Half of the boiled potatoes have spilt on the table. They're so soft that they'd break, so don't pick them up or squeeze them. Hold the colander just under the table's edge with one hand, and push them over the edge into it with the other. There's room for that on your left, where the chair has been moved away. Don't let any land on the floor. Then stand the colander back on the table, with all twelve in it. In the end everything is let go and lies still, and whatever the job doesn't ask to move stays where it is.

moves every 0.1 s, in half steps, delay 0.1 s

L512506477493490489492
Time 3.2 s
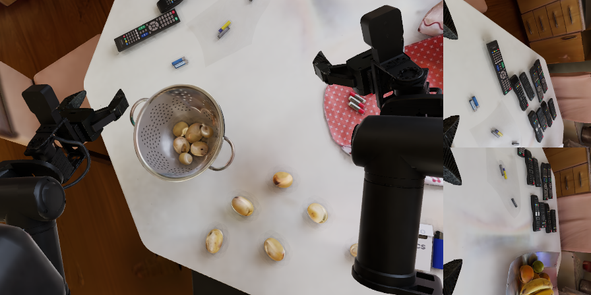C571 R513679343467558575593506536095e514639213 L379678332506557582600500492095e380640197

L524510452488478479493
L531510443486474473487
L529512441486474473491e526496470
L523510444486474475488
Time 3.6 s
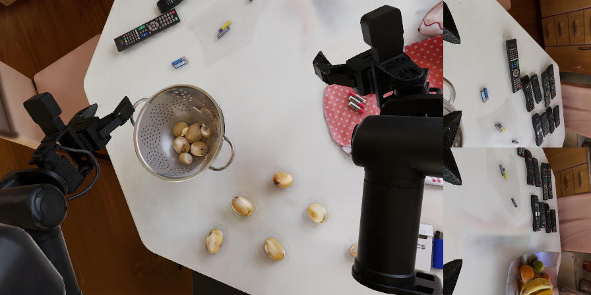C571 R513679343467558575593506536095e514639213 L385680322504564577598481511083e388640193

L521516440484474477491
L523514442486474475488
L523516440486476475491
L523516438484474475489
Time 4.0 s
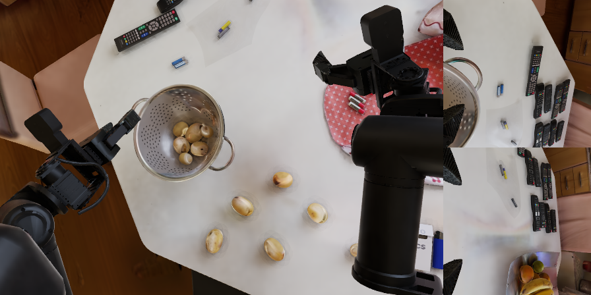C571 R513679343467558575593506536095e514639213 L391683310503571570589466531070e388638185

L525516440484474475492e494484454
L529516441486476475490e496482452
L529518439486476475493
L531516437484476475490
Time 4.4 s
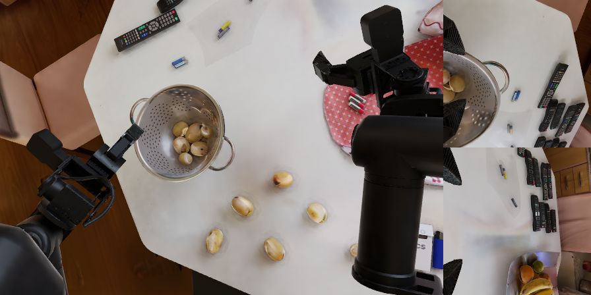C571 R513679343467558575593506536095e514639213 L396686298504578563573455551059e389635177

L533514439484474475493e500476454
L533514439486474473491e496474452
L535516437486478473494
L519512460491488487500
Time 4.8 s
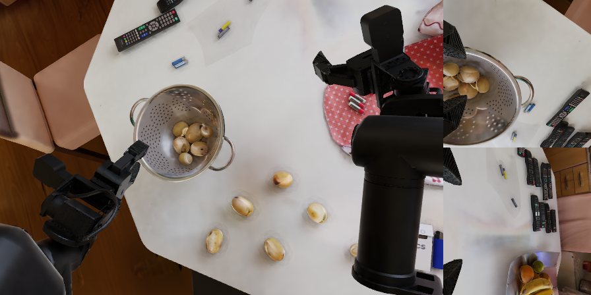C571 R513679343467558575593506536095e514639213 L402688286508583555553449568049e389631168

L517508468491488489494e486486477
L519506464491484485494e480484476
L523510460491486485500
L514506475493492491500
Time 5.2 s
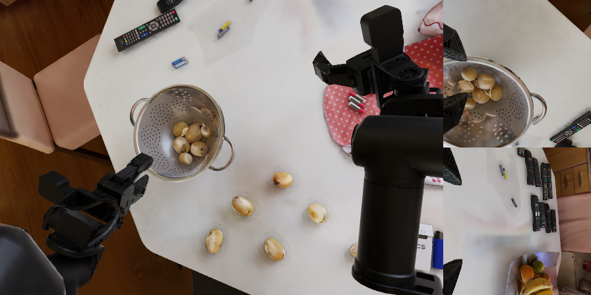C571 R513679343467558575593506536095e514639213 L405690279511585551541449576044e388628163

L511504483495494492495e475492490
L509502483495492492495e463492489
L512504479495494492500
L513502483497494492500
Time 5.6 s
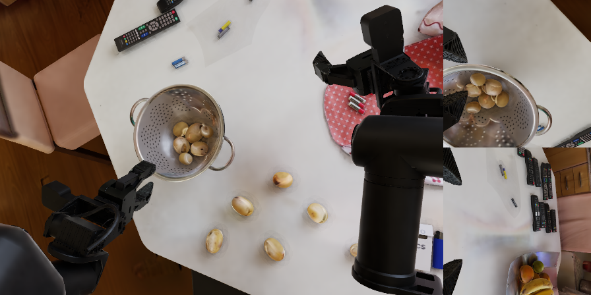C571 R513679343467558575593506536095e514639213 L407690276513586549534450579039e385626161

L509502485498494494500e471492492
L509502485496494494500e458494498
L511504483496496494500
L509502489498496494500
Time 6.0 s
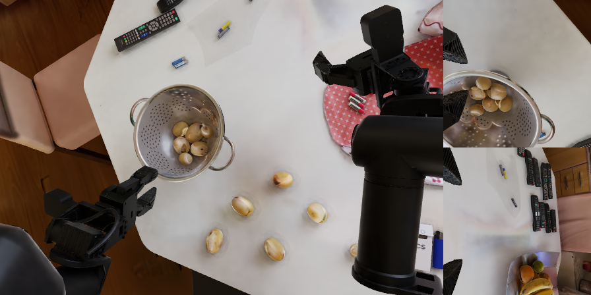C571 R513679343467558575593506536095e514639213 L409691273515587547527450582039e381624160

L505500494e478496500
Le476500504
hold
hold
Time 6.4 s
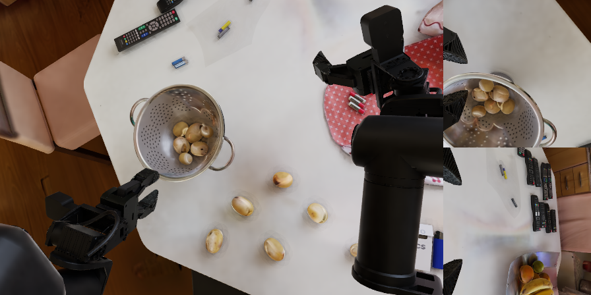C571 R513679343467558575593506536095e514639213 L409691272515587547526451583039e379625161

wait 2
L503526514
L504548526
L504546522e469522537
L504536520e459518536
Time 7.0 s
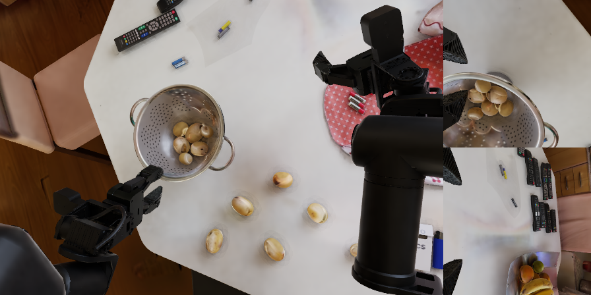C571 R513679343467558575593506536095e514639213 L410698276515587547525450583039e378627164

L503534518
L503532516
L501526512
L503520510e474508522
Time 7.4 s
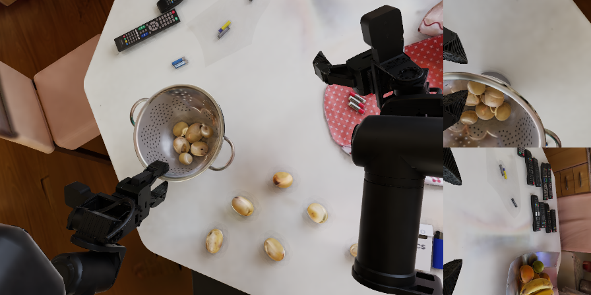C571 R513679343467558575593506536095e514639213 L410704279515587547526450583039e374630169

L503516508e468506523
L501516508
L502514506
L502514506
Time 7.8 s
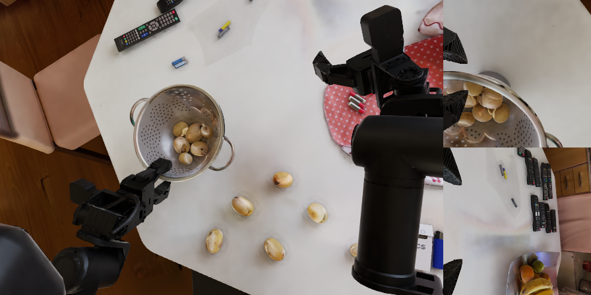C571 R513679343467558575593506536095e514639213 L410706281515587547526450583039e371631172

L502514506
L502510504e481502514
L502504500500500500461e481500510
L500502500500502502461
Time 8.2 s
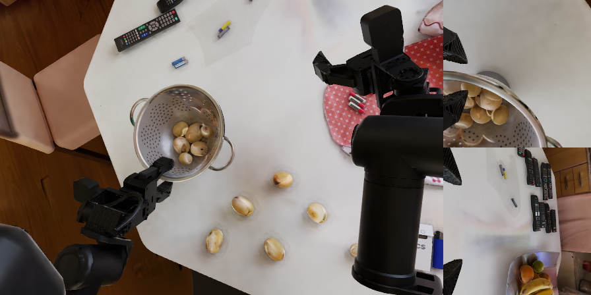C571 R513679343467558575593506536095e514639213 L411708282515587547526450583028e370631174

L498502500500502500472
L498502500500502500489
L498502500500500502489
L498502500500500500489
